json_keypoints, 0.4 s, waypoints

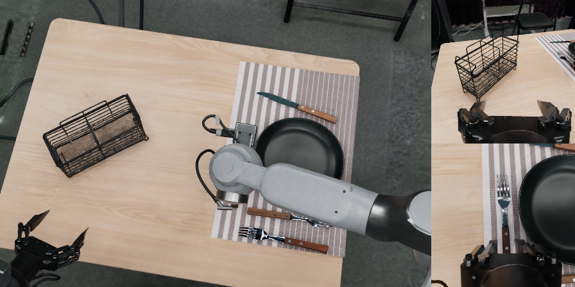R 481 -1 32, 25 -2 -97, -2 -100 1, 29. L 293 327 154, 77 -22 -60, -25 -97 3, 88. Camera 119 -5 1285, 32 5 -95, 16 -99 0
{"right": {"points": [451.7, 1.3, 148.7, 482.0, 24.0, 32.2, 480.9, -25.2, 32.7]}, "left": {"points": [200.3, 353.6, 225.0, 279.4, 275.2, 155.0, 306.7, 379.4, 152.1]}}

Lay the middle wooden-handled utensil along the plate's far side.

{"right": {"points": [453.4, 1.9, 130.5, 484.0, 24.7, 14.0, 482.8, -25.1, 14.6]}}
